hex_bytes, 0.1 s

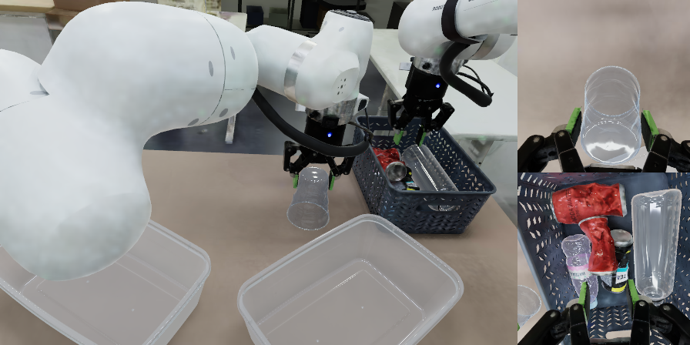R 369 426 704, 0 100 0, 100 0 -3, 45. L 143 484 597, 0 100 -1, 100 0 1, 67. Camera 573, 4 61 79, 100 -6 0

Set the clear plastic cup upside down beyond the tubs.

8008008008008008007678028047FD800800800338
